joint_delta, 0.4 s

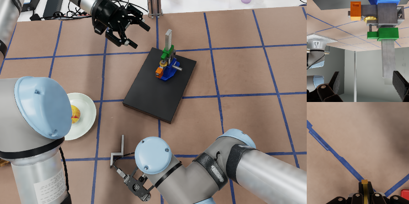R joints 129 -82 128 -135 -92 -99, 256 1 50, 0 -1 -100, 67 74 -1, 9. L joints -89 -141 -42 -139 38 -33, 660 37 249, -47 -80 -39, 86 -51 0, 80. Camera 171 -20 808, 41 4 -91, -2 -100 -5

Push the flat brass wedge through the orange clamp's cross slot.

R500495498504501500491 L500500500500500500499
